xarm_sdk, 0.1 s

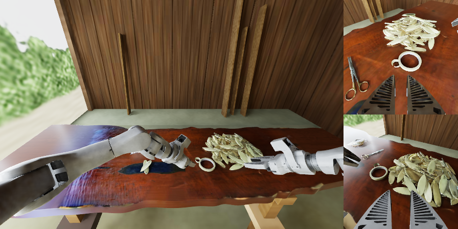R 546 -369 105, 62 40 -67, 54 -84 0, 51. L 586 -81 62, 44 -52 -73, -75 -66 1, 31. Base. Camera 41 23 638, 89 0 -46, 0 -100 0
right.set_servo_cartesian([545.8, -369.5, 105.5, -179.7, -47.8, 32.7])
right.set_gripper_position(359)
left.set_servo_cartesian([585.6, -81.0, 62.0, 179.1, -42.9, -48.1])
left.set_gripper_position(216)
base.move(0.0, 0.0, 0.0)

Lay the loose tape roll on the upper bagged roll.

right.set_servo_cartesian([545.7, -369.4, 105.5, -179.7, -47.8, 32.7])
right.set_gripper_position(354)
left.set_servo_cartesian([587.2, -131.1, 61.9, 179.9, -45.4, -52.6])
left.set_gripper_position(210)
